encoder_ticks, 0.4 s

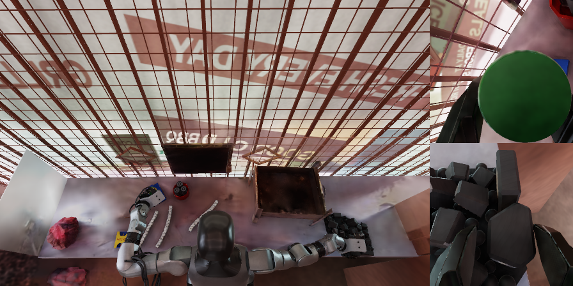R joints -23 -54 -54 63 44 25 -29, 81 -603 48, -10 -78 -61, -99 13 -1, 48. L joints 22 83 26 -12 -25 15 -25, 295 330 128, 78 -6 -63, -56 -53 -64, 43. Camera -89 0 1191, 54 3 -84, 4 -100 -2
1792,1430,1429,2766,2550,2336,1716,48,2299,2997,2348,1909,1766,2223,1763,43

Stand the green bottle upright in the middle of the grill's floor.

1907,1537,1329,2321,2691,2578,1466,50,2391,2954,2500,1800,1774,2298,1713,0
